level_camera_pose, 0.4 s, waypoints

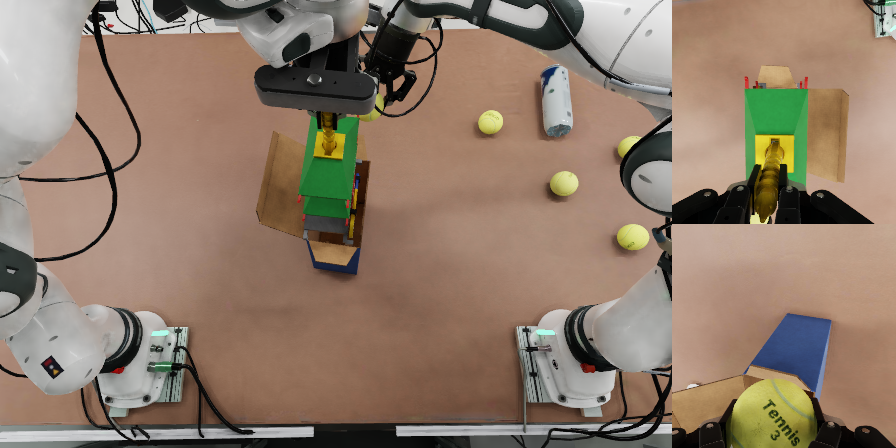R 55 704 529, -32 86 -38, 95 30 -12, 62. L -18 482 341, -1 100 -4, -99 -1 12, 19. Camera 1039, -1 94 35, 100 1 0
R514676382468586462595530488062 L495620335499600496401499512019

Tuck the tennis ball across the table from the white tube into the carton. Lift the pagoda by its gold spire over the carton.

R512675384467586462594531487023 L498621339500600500401500513000
